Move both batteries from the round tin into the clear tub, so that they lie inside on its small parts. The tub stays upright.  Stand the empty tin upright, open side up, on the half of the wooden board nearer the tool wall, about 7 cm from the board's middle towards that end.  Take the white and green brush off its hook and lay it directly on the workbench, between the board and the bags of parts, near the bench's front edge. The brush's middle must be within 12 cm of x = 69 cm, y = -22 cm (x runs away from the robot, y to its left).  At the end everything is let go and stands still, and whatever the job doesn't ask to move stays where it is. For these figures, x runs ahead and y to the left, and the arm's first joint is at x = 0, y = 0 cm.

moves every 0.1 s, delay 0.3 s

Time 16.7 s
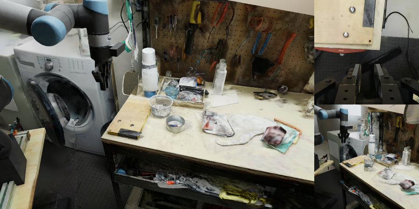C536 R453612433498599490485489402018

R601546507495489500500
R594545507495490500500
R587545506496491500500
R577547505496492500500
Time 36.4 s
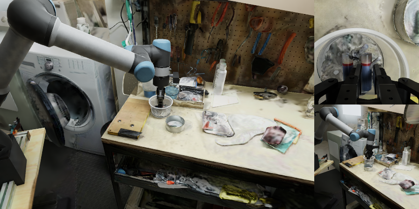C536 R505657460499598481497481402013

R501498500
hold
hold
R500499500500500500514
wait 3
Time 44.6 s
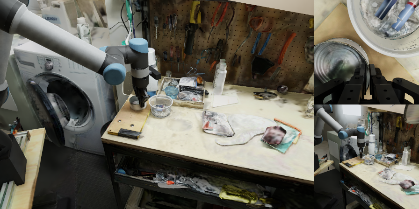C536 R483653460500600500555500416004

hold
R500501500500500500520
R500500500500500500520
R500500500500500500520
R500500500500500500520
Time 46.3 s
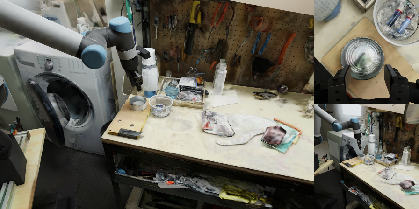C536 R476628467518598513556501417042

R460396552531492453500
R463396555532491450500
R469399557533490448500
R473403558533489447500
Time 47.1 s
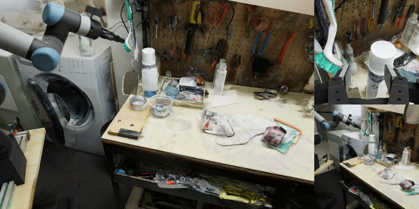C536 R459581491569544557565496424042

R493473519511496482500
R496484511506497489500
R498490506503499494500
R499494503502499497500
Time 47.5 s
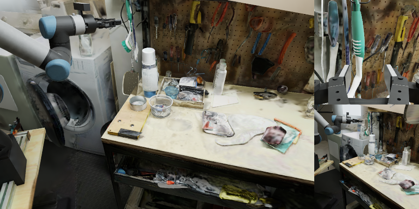C536 R456566500573508568568490428042

R499496502
R500497501
R500498501
hold
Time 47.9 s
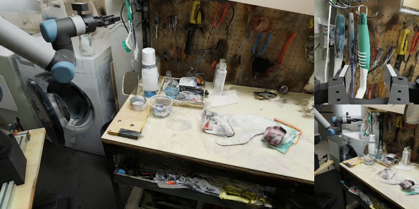C536 R455564502572501569569488428042

hold
hold
hold
hold
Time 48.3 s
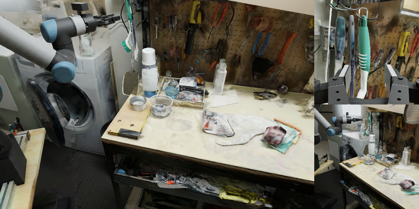C536 R455563503572500569569488428042

R503500503
R506499506
R514498515
R521496524
R528496530
R532497533
R530498531
R528499527
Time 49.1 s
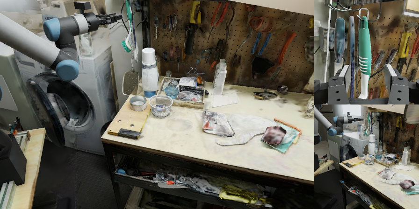C536 R457562506572500569569488429042

R522500521
R518500517
R513501511
R508501507
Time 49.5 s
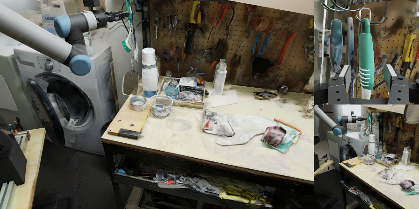C536 R464562513572500569569488429042

R505501503499500500460
R503500501499500500460
R502500500499500500460
hold
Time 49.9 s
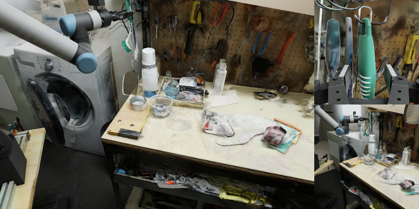C536 R468562517572500569569488429042

R500500500500501500469
R500500499500501500481
R500500499500500500481
R500500499500500500481
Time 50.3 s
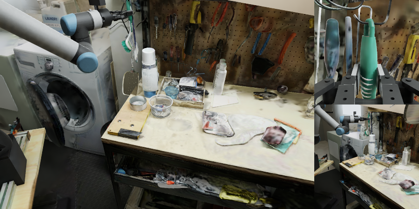C536 R468562517572500570569488429019

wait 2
R499497500
R499494500
R496493504
R492492507
R489491511
R486491515
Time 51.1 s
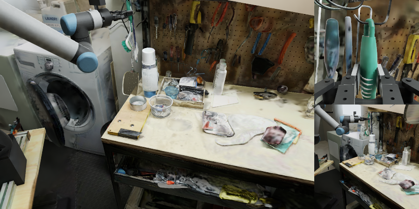C536 R468562517572501569569488429019

R500500500
R500500500500500500490
R501501498
R504501495
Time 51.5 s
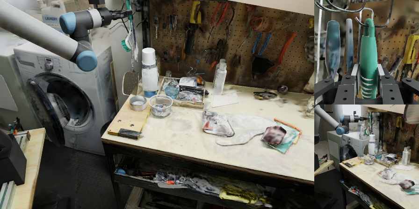C536 R468561517573501569568488428019

R503501495
R503501496
R502501497
hold
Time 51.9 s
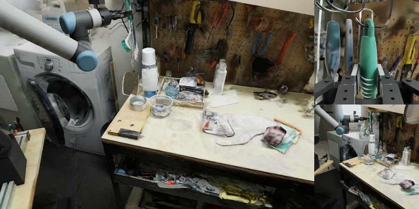C536 R468561517573501569568488428019

hold
hold
hold
hold
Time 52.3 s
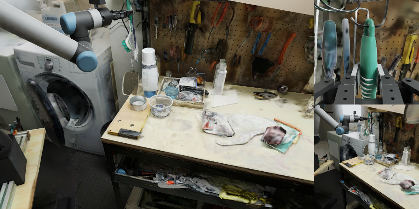C536 R469561516573501569568488428019

R498500502
R497499503
R496498505
R495498506
R494497506
R494496506
R495496505
R496496504
R496496504
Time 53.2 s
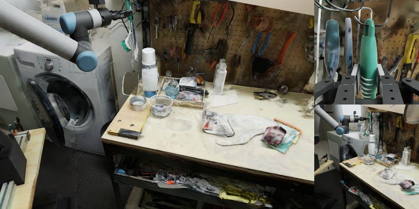C536 R468561517573501569568488428019

R496496503
R496496503
R496496503
R496496503
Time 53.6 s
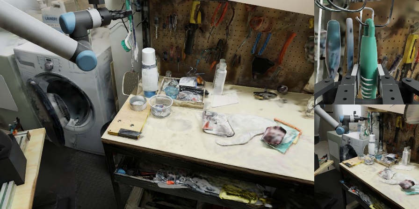C536 R468561517573501568568488428019

R496496503
R496496503
R497497503
R497497503
R497497503
R497497503
R496496503
R496495504
R495494505
R495493505
R495493505
R495493505
R496494504
R497494503
R497495503
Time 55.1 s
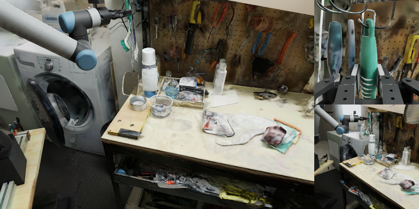C536 R467561518573501568568488428019

R498495503
R498495502
R498496501
R499497501
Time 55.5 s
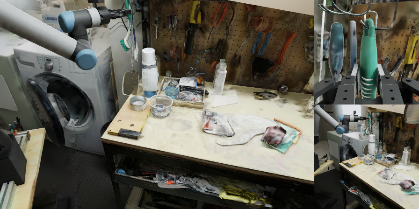C536 R467560518573501569568488428019

R499498501
R500498500
hold
hold
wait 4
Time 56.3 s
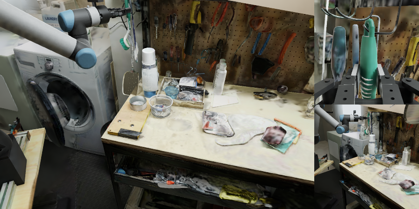C536 R466559519573501569568488428019

R497500503
R494500506
R491502509
R488504511
R488510507
R488516503
R484518492
R480519482
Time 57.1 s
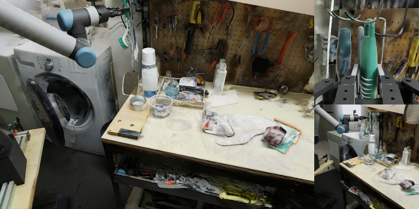C536 R464559521573500569568488428019

R471520466499501502490
R464520453
R473526440497505507490
R485531431495508512490
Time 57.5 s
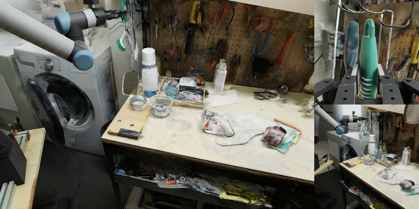C536 R461562519572500569568488428019

R508540424492513520490
R527546419489517526490
R542551416487520530490
R550554414486521533490
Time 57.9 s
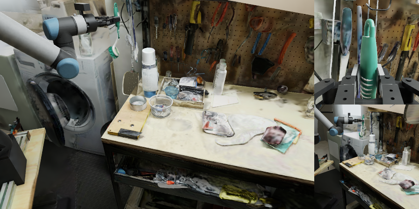C536 R455567506575505566567489426019

R554556413486522534490
R556556412486523535490
R557556413486522535490
R558556415486522535490
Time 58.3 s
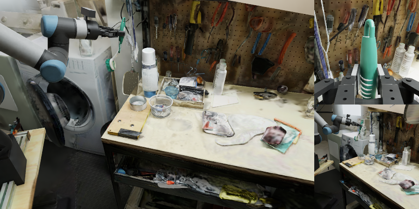C536 R464578487580529553556496418019

R560557417487521535490
R561560419488520534490
R563562422490519534490
R565565425492519534490
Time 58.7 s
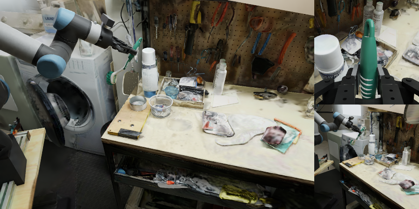C536 R478592467575557533541499409019

R566567429494518533490
R567568432495517533490
R568569435496516532490
R569570437497515531490
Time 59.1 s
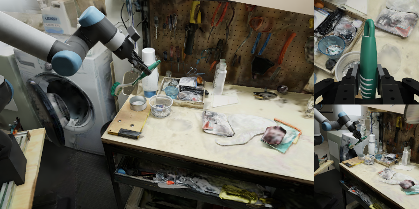C536 R494605449560578516526500403019

R570571438498515531490
R570572439499515531490
R568571441499514530490
R565570443499514529490
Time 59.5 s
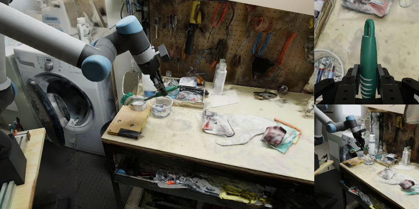C536 R513623432536593505511501401019

R555571451499512525490
R546571458499510522490
R531568471499507515490
R519565481500505510490
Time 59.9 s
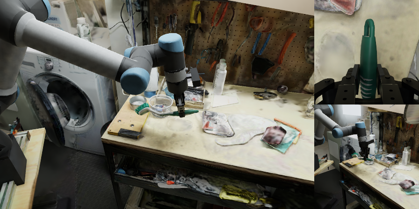C536 R528636421516599501500502400019

R510554489500503506490
R504544494500501503490
R501535496
R500528497
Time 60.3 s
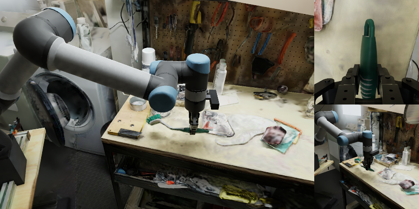C536 R537651413502600500493500400019

R499522498
R498516498
R498513498
R498510498
